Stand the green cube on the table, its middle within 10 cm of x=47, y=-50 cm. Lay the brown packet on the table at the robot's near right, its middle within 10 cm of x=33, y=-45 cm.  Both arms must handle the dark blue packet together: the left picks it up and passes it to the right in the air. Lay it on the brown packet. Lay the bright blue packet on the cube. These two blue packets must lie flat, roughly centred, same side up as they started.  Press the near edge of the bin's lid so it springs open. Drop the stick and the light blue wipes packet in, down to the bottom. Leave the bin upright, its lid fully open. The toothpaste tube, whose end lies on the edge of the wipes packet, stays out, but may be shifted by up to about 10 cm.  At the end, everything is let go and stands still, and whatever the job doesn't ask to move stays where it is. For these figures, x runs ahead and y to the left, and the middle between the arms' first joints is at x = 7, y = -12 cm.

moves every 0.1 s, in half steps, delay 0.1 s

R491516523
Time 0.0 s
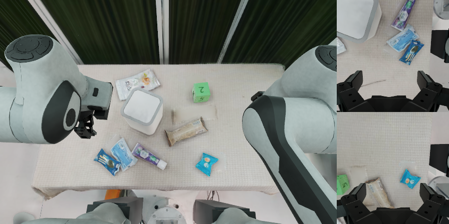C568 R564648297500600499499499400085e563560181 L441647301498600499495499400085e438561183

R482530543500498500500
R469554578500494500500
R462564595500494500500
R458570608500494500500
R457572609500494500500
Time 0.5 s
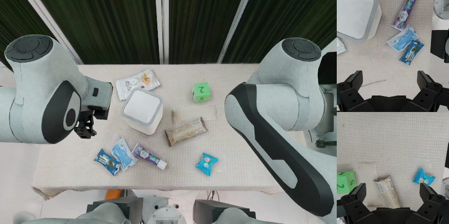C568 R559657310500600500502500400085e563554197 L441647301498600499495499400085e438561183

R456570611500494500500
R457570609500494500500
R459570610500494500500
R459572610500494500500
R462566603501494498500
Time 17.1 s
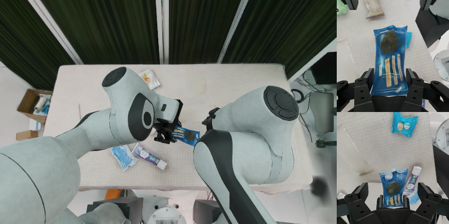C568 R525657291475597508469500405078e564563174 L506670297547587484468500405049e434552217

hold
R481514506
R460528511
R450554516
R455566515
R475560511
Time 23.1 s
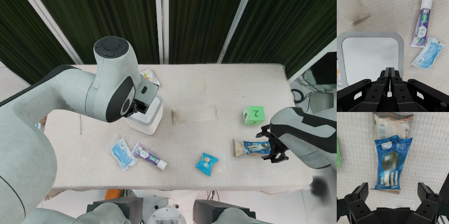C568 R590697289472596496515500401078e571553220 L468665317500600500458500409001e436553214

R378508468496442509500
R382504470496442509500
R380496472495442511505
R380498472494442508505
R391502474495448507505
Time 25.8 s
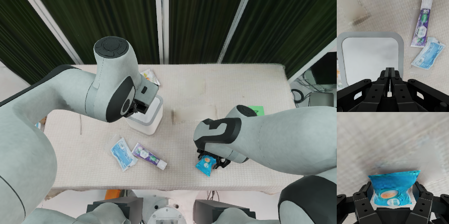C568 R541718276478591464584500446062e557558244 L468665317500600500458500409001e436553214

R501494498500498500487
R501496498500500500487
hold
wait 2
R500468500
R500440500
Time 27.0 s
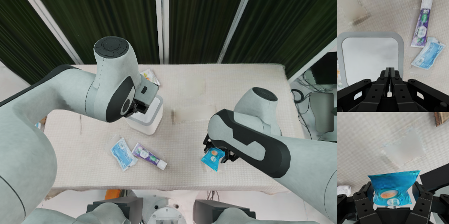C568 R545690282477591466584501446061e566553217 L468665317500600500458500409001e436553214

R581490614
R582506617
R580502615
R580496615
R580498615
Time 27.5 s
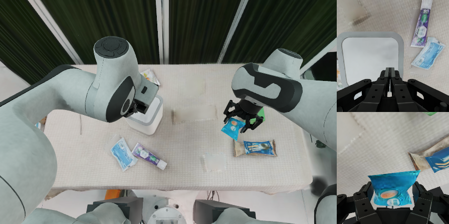C568 R566687311478591465584500446061e566556239 L468665317500600500458500409001e436553214

R577502609
R571500604
R549498576
R532498555
R511500523
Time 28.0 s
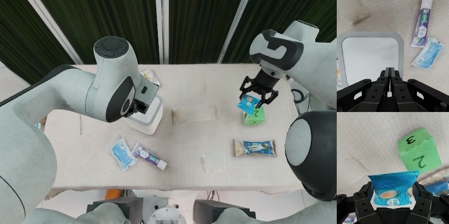C568 R584688335478591464585499447061e568566260 L468665317500600500458500409001e436553214

R501498508
hold
hold
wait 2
R523506485
R550510467
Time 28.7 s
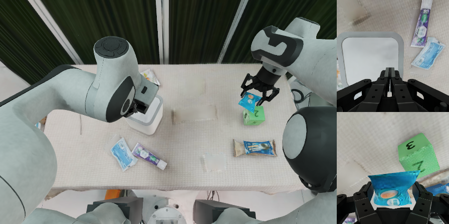C568 R585687337478591464585500447061e569568262 L468665317500600500458500409001e436553214

R569538458
R564558462
R530564482
R507552497
R494520508502500501524
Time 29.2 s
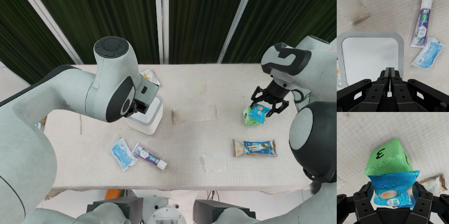C568 R598699329478590464585500447061e573569263 L468665317500600500458500409001e436553214

R499502504500500500524
R503496502500500500524
R502498501500500500515
R502500501500500500506
hold
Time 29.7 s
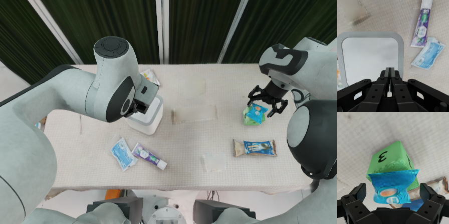C568 R597700329477591464585500447085e572570264 L468665317500600500458500409001e436553214

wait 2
R500476500 L498526499
R500452500 L497554498500498500499
R493414490505500496500 L496568499
R485398477510500493500 L499558502
R466414451520500485500 L500524503
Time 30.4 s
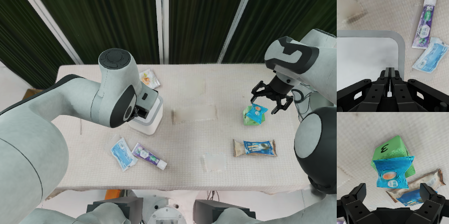C568 R597688329478592467585501447085e572565256 L468675317499600500459499409001e438552219

R455438436529500479500 L500508500
R462468443527500482500 L501500498
R473478459518500488500 L501498498
R495490489506500495500
hold
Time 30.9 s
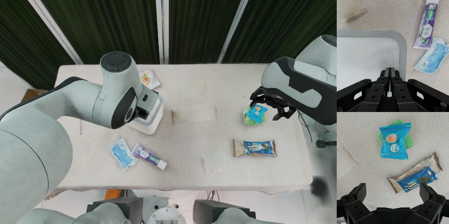C568 R588674318489598484585501447085e569553226 L468677317500600500459500409001e438552220

R500504500
R502502501
hold
hold
L497476490
L493452483
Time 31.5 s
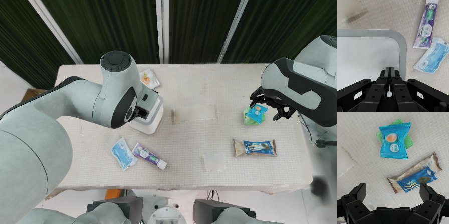C568 R588674317490598485585500447085e569553226 L468676317500600500459500409001e438553218

L464440457500486500499
L437450440502472501499
L413492470503452507514
L413518512503436510500
L419538545500432510505
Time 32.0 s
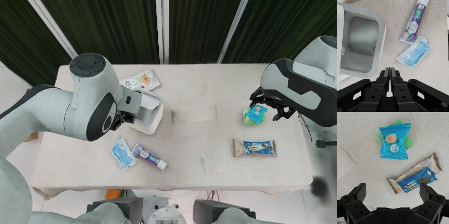C568 R588674317490598485585500447085e569553226 L454667309498600500486500401008e434554202

L423536546499432509500
L419530541499432509495
L419528541497432510500
L421536542497432510506
L423538543496432509500
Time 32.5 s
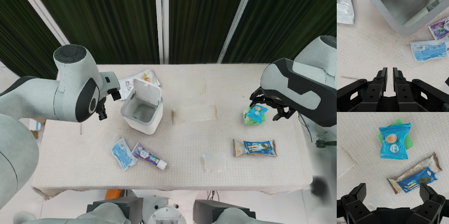C568 R588674318490598485585500447085e569553226 L435675317492600495544499410011e438552218

L421540542495434507506
L418542543494434505500
L419546541493432507506
L421548542492432504500
L423552543492432501507
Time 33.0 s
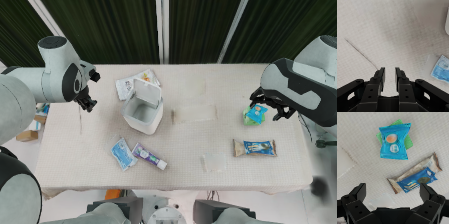C568 R588674318490598485585500447085e569553226 L413688328493598483592500461019e434556243

L419554541492432501500
L426552538492438501505
L436548538493442500500
L453532528496458499500
L463522521496472499500
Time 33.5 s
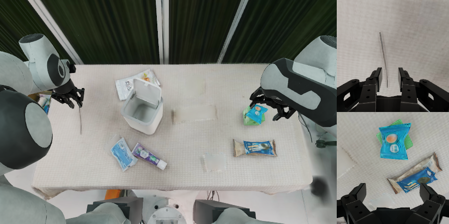C568 R588674318490598485585500447085e569553226 L396700336504597476599500515027e427566263

L486508510498486499500
L495502504
L497500500
hold
hold
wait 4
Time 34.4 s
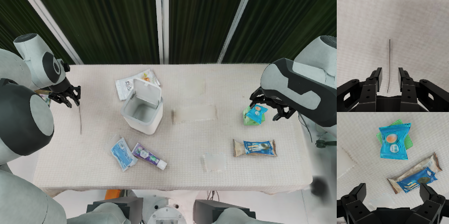C568 R588674318490598485585500447085e569553226 L392703339507596475596500527027e425570268

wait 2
L500522497490502497500
L500544497479504495500
L496562502475504494500
L495560507478504497500
L499536502488502499500
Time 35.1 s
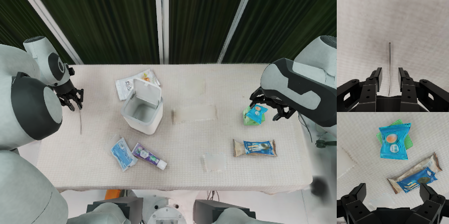C568 R588674318490598485585500447085e569553226 L391713338510592462597500525027e423577276

L499522502
L499506502500500500473
L498502499500500500473
L499500502500500500476
L500500500500500500485
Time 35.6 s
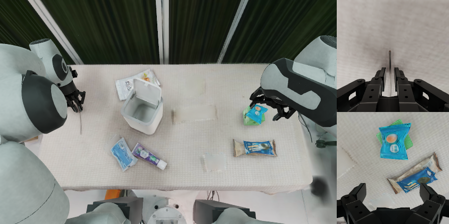C568 R588674318490598485585500447085e569553226 L391717338510591459597500524010e422582280

L500496500500500500494
L500494500
L501494498
hold
hold
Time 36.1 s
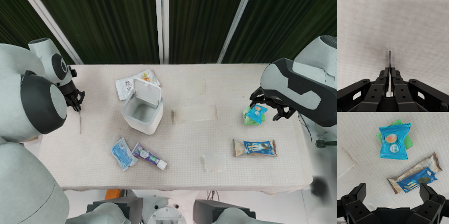C568 R588674318490598485585500447085e569553226 L391716338510591459597500524004e422581279

hold
hold
L500472500500502500496
L502444501502504501496
L506404499519526504496
L512390496535548505496
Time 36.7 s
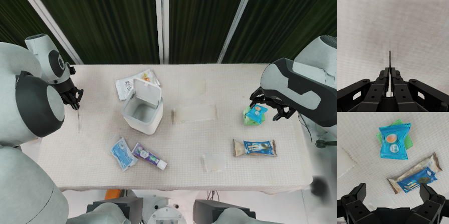C568 R588674318490598485585500447085e569553226 L391711338510591460597500523004e423579277

L518386488545556502496
L516388487543556498496
L517394493542556493496
L530396492541558487496
L555402488540558482496
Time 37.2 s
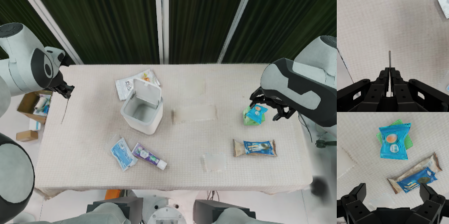C568 R588674318490598485585500447085e569553226 L396678339499600498595500468004e431557243

L568406484538558478496
L595422479534556473496
L611432478531554470496
L623450475525548471496
L627458473521544473496
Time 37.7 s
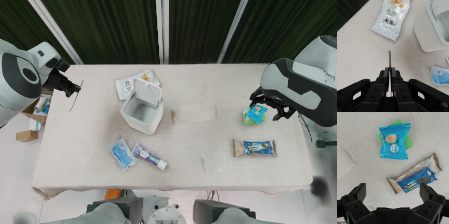C568 R588674318490598485585500447085e569553226 L418656334527593523566500425004e436553216

L631466470518542471496
L630464472516542470496
L627464473512542469496
L626462474509542470496
L619492477508538471496
